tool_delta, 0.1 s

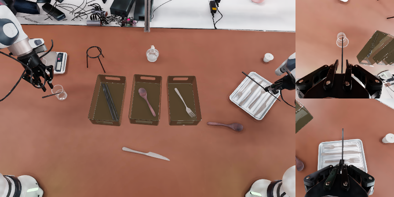R 639 875 498, -24 94 24, 75 3 66, 4. L -449 800 455, 26 86 -44, 95 -14 29, 32. Camera 961, 2 89 45, 100 -2 0

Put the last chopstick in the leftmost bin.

R525465498497500502496 L506498523500502500501
